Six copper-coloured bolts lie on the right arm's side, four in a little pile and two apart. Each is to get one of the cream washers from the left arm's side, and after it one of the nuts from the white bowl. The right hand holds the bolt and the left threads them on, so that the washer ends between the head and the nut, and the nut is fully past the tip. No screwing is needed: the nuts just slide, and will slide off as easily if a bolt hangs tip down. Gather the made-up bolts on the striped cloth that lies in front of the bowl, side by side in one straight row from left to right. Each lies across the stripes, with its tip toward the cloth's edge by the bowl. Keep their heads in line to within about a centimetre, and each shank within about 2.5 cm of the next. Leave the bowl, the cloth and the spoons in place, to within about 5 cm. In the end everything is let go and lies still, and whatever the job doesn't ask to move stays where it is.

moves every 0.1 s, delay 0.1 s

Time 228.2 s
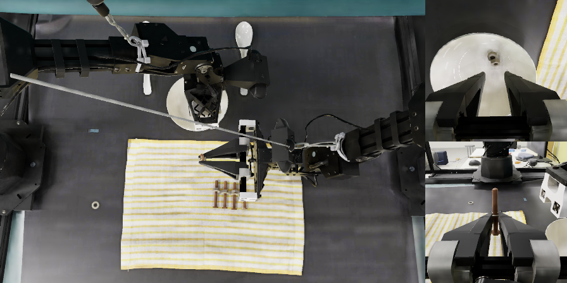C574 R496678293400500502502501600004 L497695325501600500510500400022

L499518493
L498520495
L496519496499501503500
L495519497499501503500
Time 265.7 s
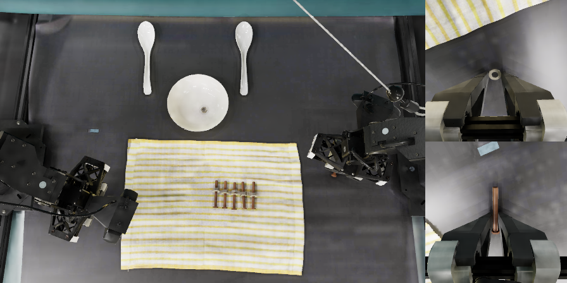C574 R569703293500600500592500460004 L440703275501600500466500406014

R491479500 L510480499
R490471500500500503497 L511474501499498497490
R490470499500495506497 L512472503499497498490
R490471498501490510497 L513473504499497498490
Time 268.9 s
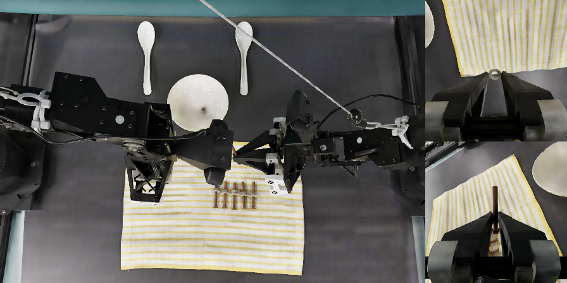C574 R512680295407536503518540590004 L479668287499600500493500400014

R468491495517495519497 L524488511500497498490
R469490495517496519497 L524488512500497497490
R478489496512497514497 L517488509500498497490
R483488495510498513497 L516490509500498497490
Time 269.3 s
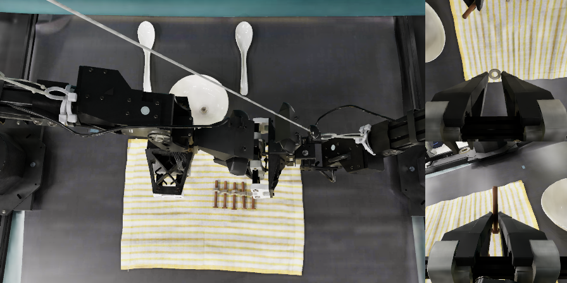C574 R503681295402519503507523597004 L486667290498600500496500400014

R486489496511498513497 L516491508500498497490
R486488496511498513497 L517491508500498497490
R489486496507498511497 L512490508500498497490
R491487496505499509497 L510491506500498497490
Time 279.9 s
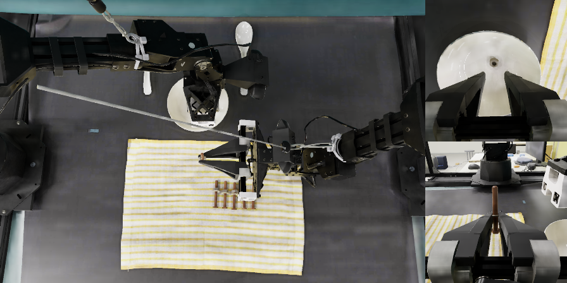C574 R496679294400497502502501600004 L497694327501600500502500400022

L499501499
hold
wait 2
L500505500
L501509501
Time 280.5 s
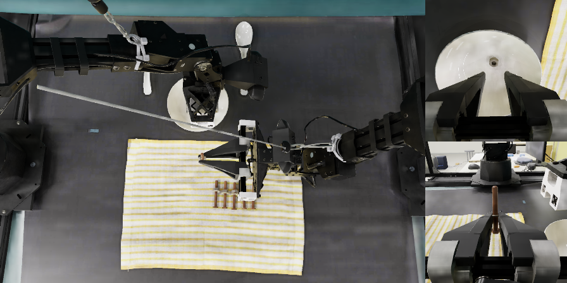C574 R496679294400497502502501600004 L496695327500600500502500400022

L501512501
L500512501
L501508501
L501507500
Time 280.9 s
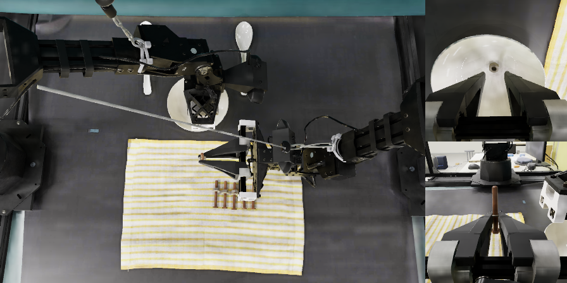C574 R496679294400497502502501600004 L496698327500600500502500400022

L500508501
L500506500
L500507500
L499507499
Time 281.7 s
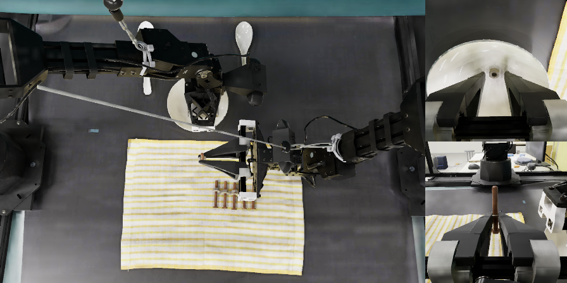C574 R496679294400497502502501600004 L497701327500600500502500400022

L499504500
L499504500
L499504500
L499504500
L499504500
L499504500
L499505499
L499504500
L499504500
L499504500
L498504500
L499504500
L499505500
L499504500
L499504499
L498505500
L500503500
L499504499
L499504499
L499504500
L499505500
L499504500
L499505500
L498505500499499500478
L499504499499499500478
L499504500499499500488
L498504500500499501489
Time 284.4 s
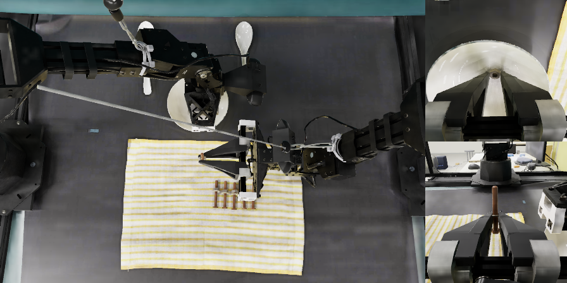C574 R496679294400497502502501600004 L497701327501600500502500400012

L499503500500499501489
L503492501500499499490
L509480503501500498490
L509472502
L509466500500500497490
L507454496500499497490
L507442492501498497490
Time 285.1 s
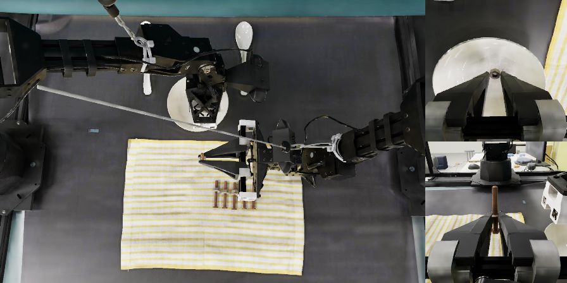C574 R496679294400497502502501600004 L497696327499600500502500400012

L505434488501497497490
L503431483500496498490
L501434476500497498490
L500437469500499499490
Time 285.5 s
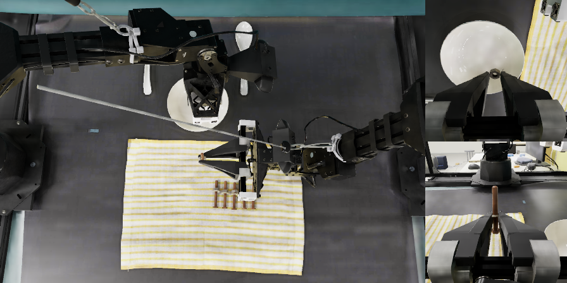C574 R496679294400497502502501600004 L497679323497600499506499400012

L500450462500502498490
L501462458500504498490
L501471461500504498490
L501480465500503497490
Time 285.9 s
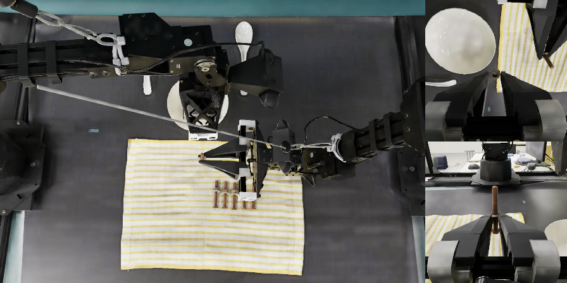C574 R496679294400497502502501600004 L496667311495600499503499400012

L501486469500503497490
L501490474500502497490
L499494479
L499493483
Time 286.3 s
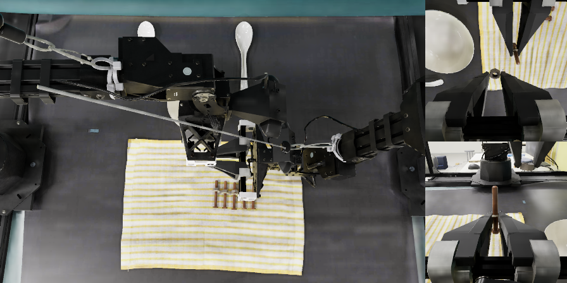C574 R496679294400497502502501600004 L496666300495600499499499400012

L500494487
L500494489500501498490
L500495489
L499496490
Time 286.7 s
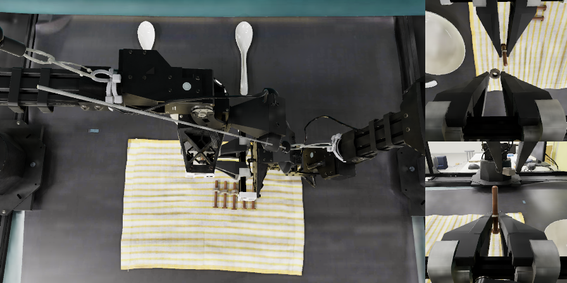C574 R496679294400497502502501600004 L496666297495600500498500400012

L499497490
L500496491
L500495494
L500493496
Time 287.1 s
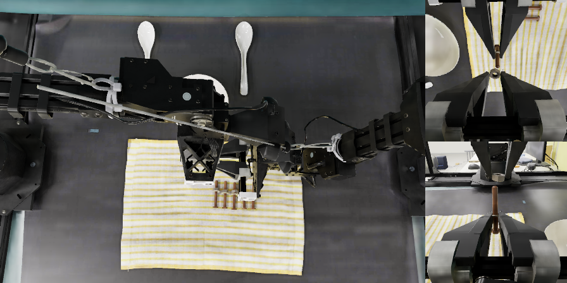C574 R496679294400497502502501600004 L496668294495600500498500400012

L500492497
L500491498
L501491498
L501492498
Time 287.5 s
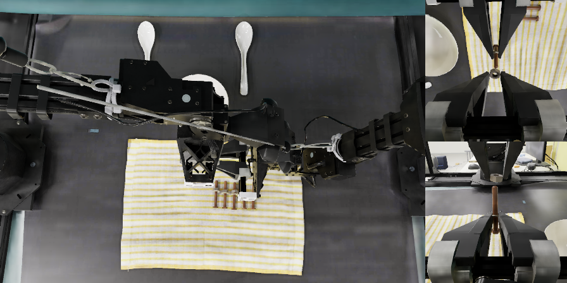C574 R496679294400497502502501600004 L496668294495600500498500400012

L500494499
L501497499
L501498500
hold
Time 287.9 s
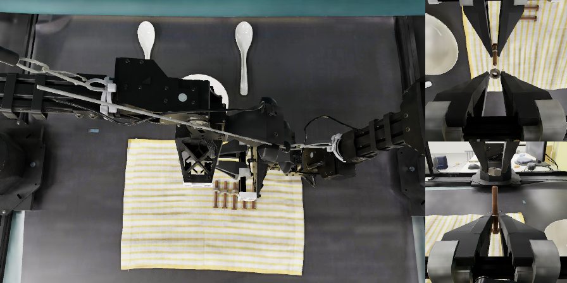C574 R496679294400497502502501600004 L496666294497600500498500400012

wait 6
L501503500
L502505500500500501490
L503508500
L504510500
L502512500
L502510500
L501509500
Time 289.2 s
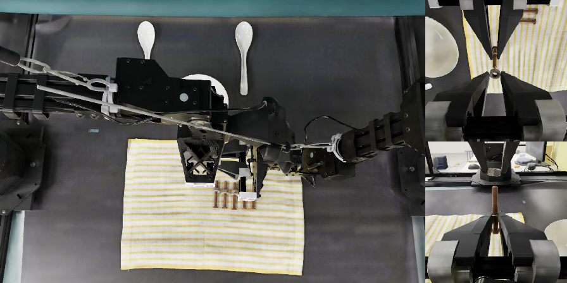C574 R496679294400497502502501600004 L497666294498600500498500400012

L500509500
L500508500
L500508500
L500506500
L499504500
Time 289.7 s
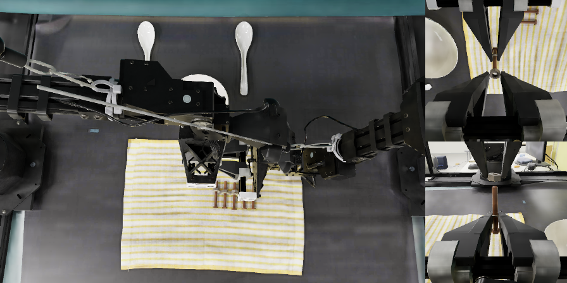C574 R496679294400497502502501600004 L497668294496600500498500400012

L499502500
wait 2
L500503500
L501505500
L500508500500500501490
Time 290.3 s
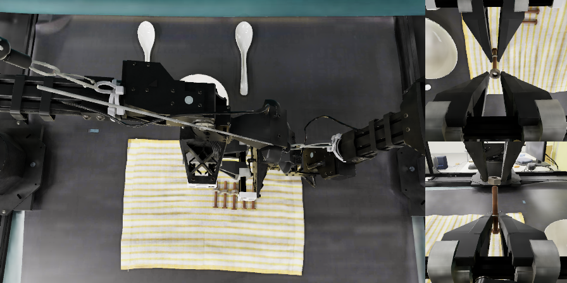C574 R496679294400497502502501600004 L497669294496600500498500400012

L500510500500500502490
L499509500
L499510500500500502490
L499510501500499502490
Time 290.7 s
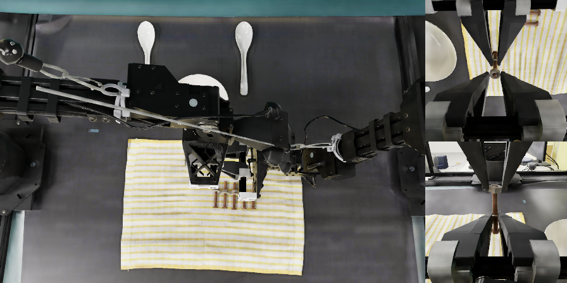C574 R496679294400497502502501600004 L497671294495600500498500400012

L499508500
L499505501
L499503500
L499503500
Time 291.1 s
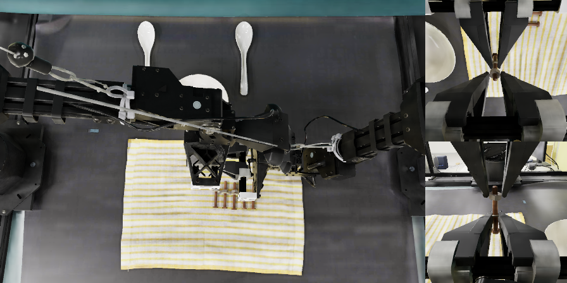C574 R496679294400497502502501600004 L497672294493600500499500400012

L499502500
L498502500
L499502500
L499502500
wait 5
L499500500500501501514
L499500500500500501511
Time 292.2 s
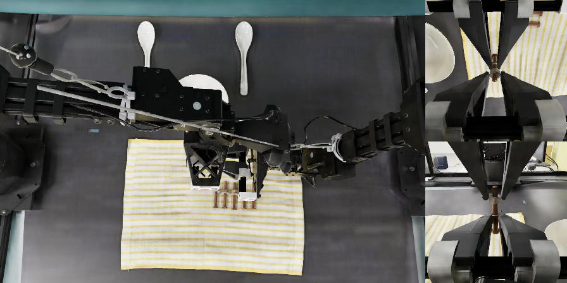C574 R496679294400497502502501600004 L497673294493600500499499400013

L500499500500500500508
L501498500
hold
hold
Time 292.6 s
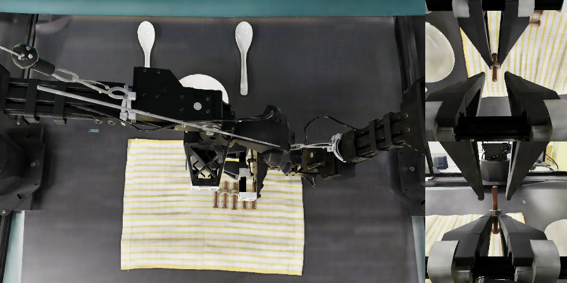C574 R496679294400497502502501600004 L497673294492600500499499400022

L503484500500500498500
L504469500500500497500
L504469500500500496500
R504501498495500495497 L496476500500500497500
R508502496491499492497 L488483501500500499500
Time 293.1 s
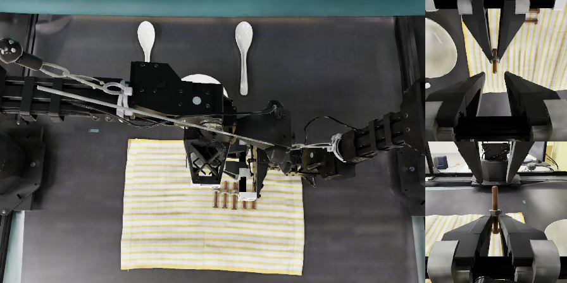C574 R496679294400498502502502600004 L497668293493600499499499400022

R513501494486499488497 L483487500
R516503492484499485497 L481489500
R517503490483500484497 L481492500
R517504490484500483497 L480494500
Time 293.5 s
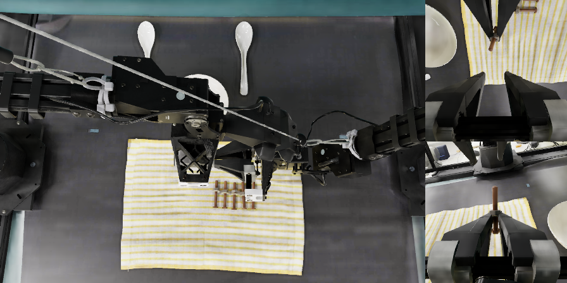C574 R500679293401512501504518598004 L492665293493600499499499400022

R517504490484501483497 L480496500
R517505491484502482497 L481496500
R517505490484503483497 L481496500
R517506490485503483497 L480496500500500500500
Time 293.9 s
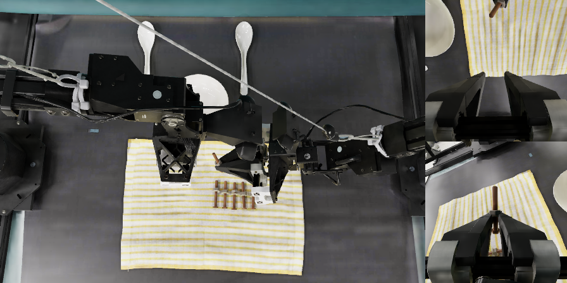C574 R505679290405531499512537592004 L486664294493600499499499400022

R517507490485504482497 L480496500
R517507491485504482497 L481497500
R516507489486505482497 L480498500
R514505489487506482497 L480498501
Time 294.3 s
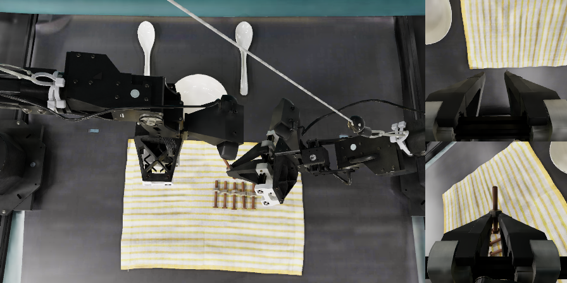C574 R511681288413550497526551582004 L479664294492600499499499400022

R513504489487507482497 L480499501
R512504488487507483497 L480498501
R511504489489507483497 L480499501
R510504489490507483497 L480499501
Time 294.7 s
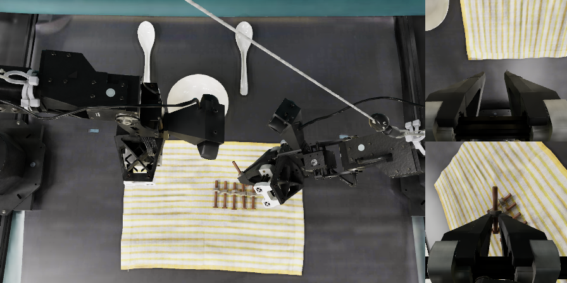C574 R517683284426567495547557568004 L473663294493600499499499400022

R511505489491508483497 L480500501
R511506488489510482497 L480500501
R510506488490511482497 L480500501
R509507489492511482497 L480501501
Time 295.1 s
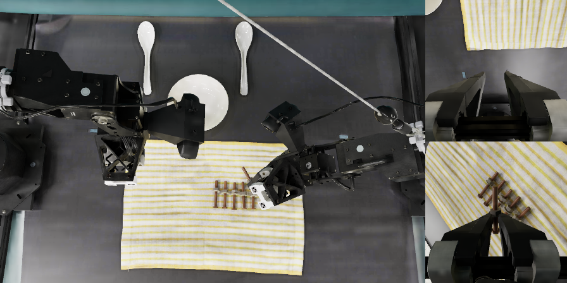C574 R522685281443582494568552552004 L465662294493600499499499400022

R509510489493511482497 L481501501
R509515490494512481497 L481501501
R508517492495513481497 L480501501
R508519493497513480497 L480501501
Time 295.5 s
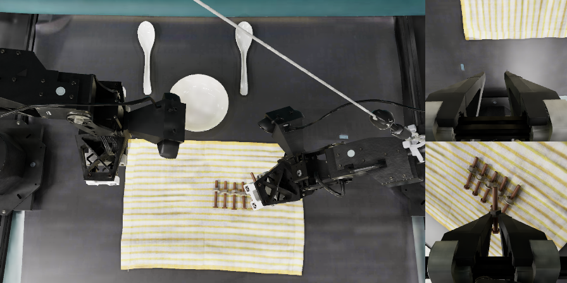C574 R525687278457590494583542536004 L459662294494600499499499400022

R507520493498513481497 L480502501
R506520494498513481497 L480502501
R504520495499514482497 L480503501
R503520497500515482497 L480503501
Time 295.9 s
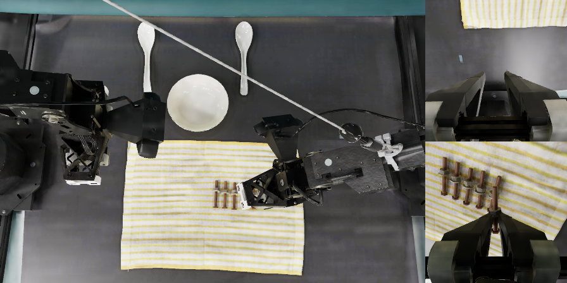C574 R527693276479598496596521515004 L452661294494600499499499400022

R503515497500509487497 L487503501
R502513498501507489497 L488503501
R502514498501508490497 L488503501
R502514498501508490497 L487504501
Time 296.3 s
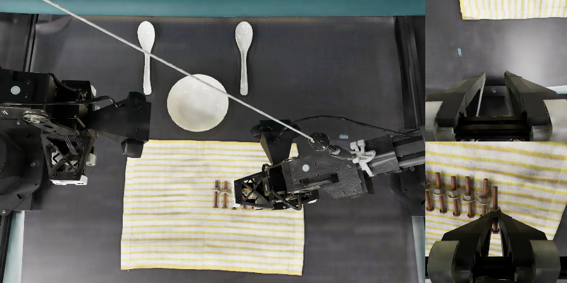C574 R528696276490599498599510504004 L448661294495600499499499400022

R502511499501504493497 L491503501
R501508498501502495497 L491504500
R501508499501502496497 L491504500
R501509498501503495497 L490503501
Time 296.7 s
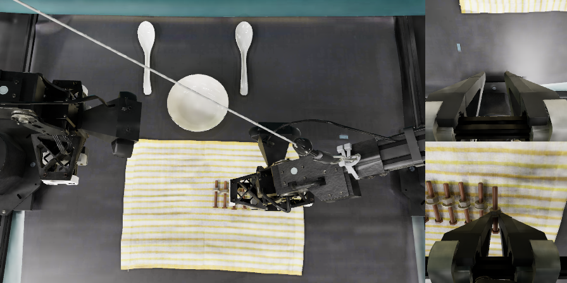C574 R528698276496600499600504498004 L445661294495600499499499400022

R502509499501502495497 L490504501
R502508499501501496497 L492504501
R501507499501501497497 L495504501
R501505499 L497504501
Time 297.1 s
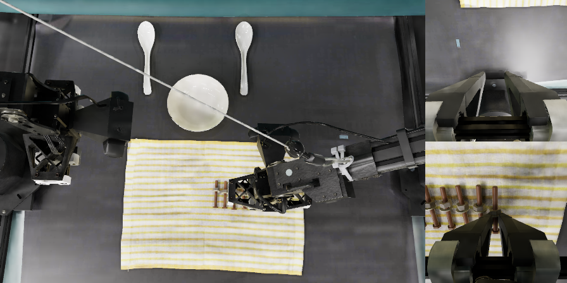C574 R528699276499600499600501495004 L443661294495600499499499400022

R501505499 L498504501
R501504499 L498504501
R501504499 L499503500
R501503498 L499503501
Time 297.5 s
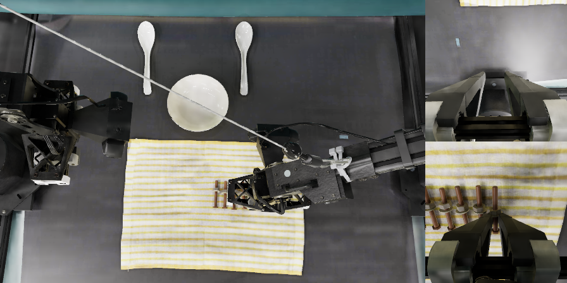C574 R528700276500600500600500495004 L442661294494600499499499400022

R501502499
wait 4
R500502500
R500505500
R500504500
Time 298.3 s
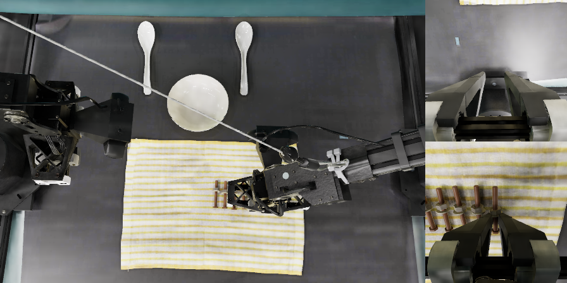C574 R528701276501600500600499495004 L442662294493600499499499400022

R501504500
R501502501500500500514
R501501501500500500506
R502501501
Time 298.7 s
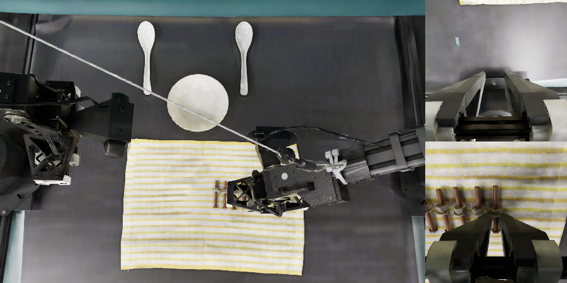C574 R528702276501600500600499495009 L442662294493600499499499400022

R502501501
R502501501
R502501500
R502501500
R502495501500500501500
R502488500499500502500
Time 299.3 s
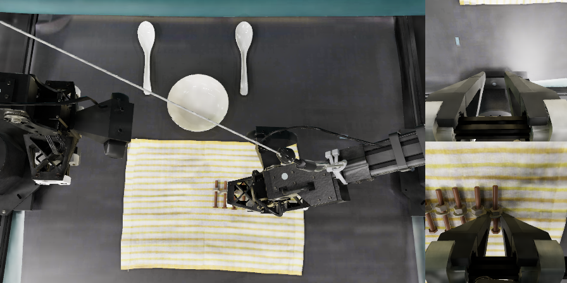C574 R528702276501600500600499495009 L442662294493600499499499400022

R498477500499500503500
R494466499499500504500
R505459501
R515454503500500502500
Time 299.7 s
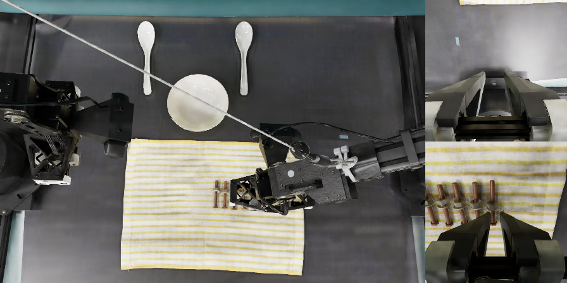C574 R529696276500600500600500495009 L442662294493600499499499400022

R532455506
R545458508
R545467508
R542476508
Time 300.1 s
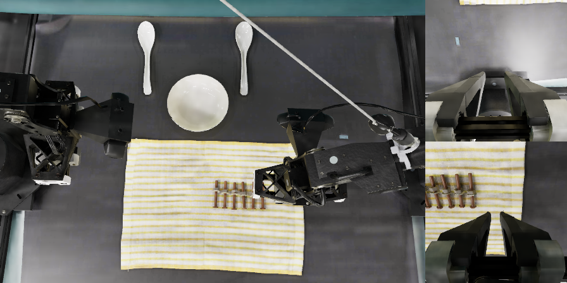C574 R543680278499600500600501495009 L442662294493600499499499400022

R540482508
R527489506
R527490505
R533490506
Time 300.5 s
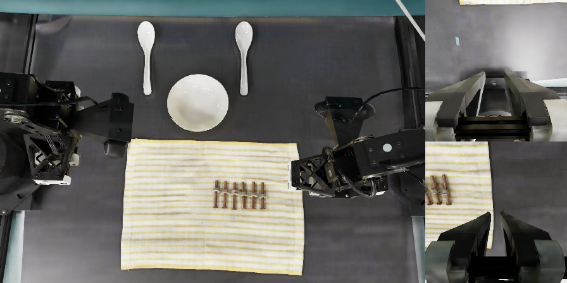C574 R553676279498600500600502495009 L442662294493600499499499400022

R538488507
R527492506
R524495506
R523496505
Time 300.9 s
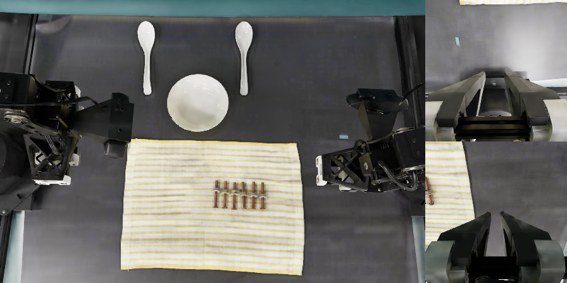C574 R564672281497600500600503495009 L442662294493600499499499400022

R522496505
R519497505
R515498504
R512498504
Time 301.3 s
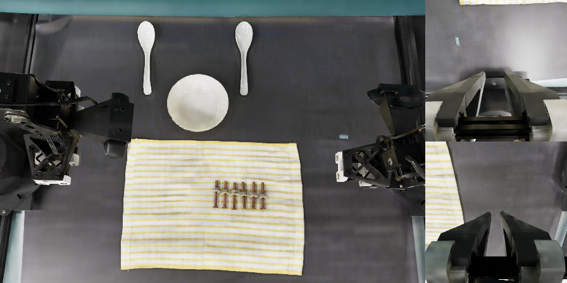C574 R572670282497600499600503495009 L442662294493600499499499400022

R510499503
R509500503
R508500503
R508500503
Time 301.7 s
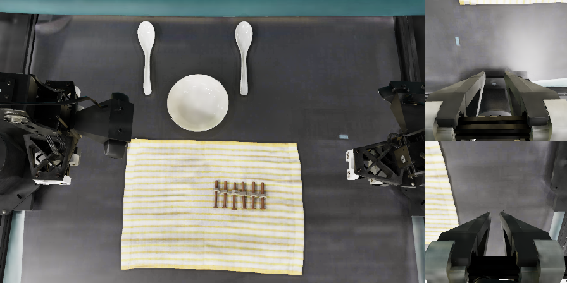C574 R575670283497600499600503495009 L442662294493600499499499400022

R507500503
R505501502
R502501502
R500501502
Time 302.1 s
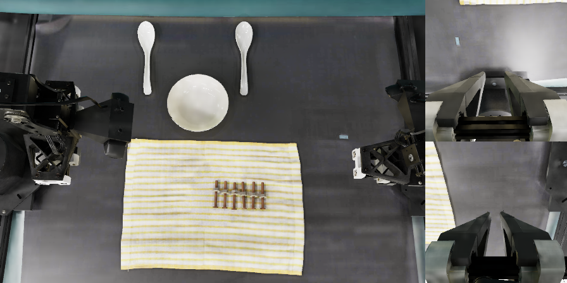C574 R577669283497600499600503495009 L442662294493600499499499400022

R500502502
R500502502
R500502502
R500502502
R500502501
hold
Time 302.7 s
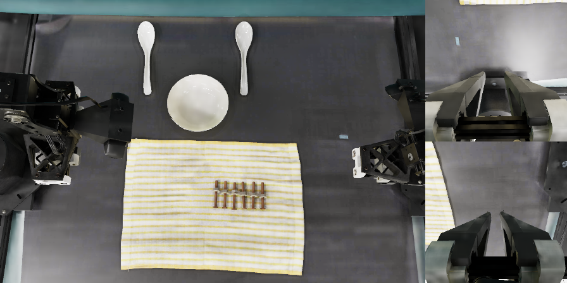C574 R577669283497600500600503495009 L442662294493600499499499400022

hold
hold
hold
hold
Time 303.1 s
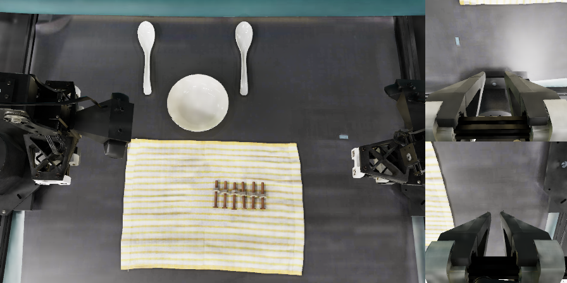C574 R577670283498600500600502495009 L442662294493600499499499400022

hold
hold
hold
hold
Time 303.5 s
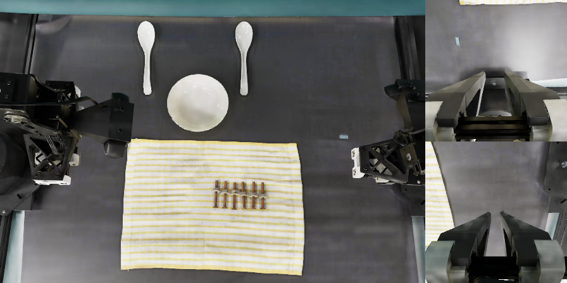C574 R577670283498600500600502495009 L442662294493600499499499400022

hold
hold
hold
hold
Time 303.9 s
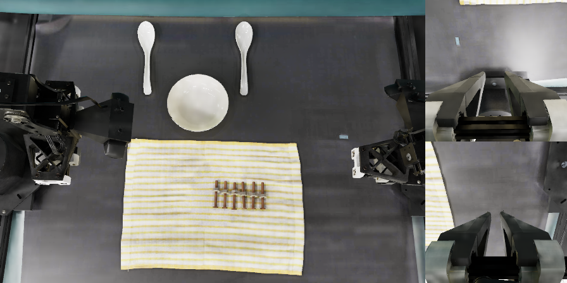C574 R577670283498600500600502495009 L442662294493600499499499400022

hold
hold
hold
hold
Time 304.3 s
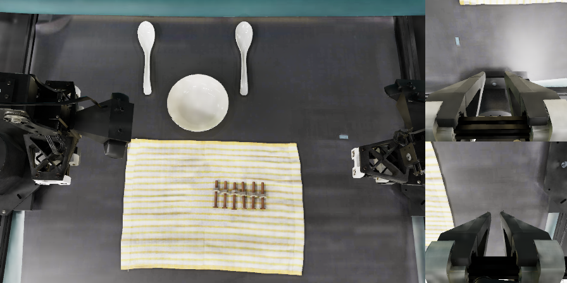C574 R577670283498600500600502495009 L442662294493600499499499400022

done
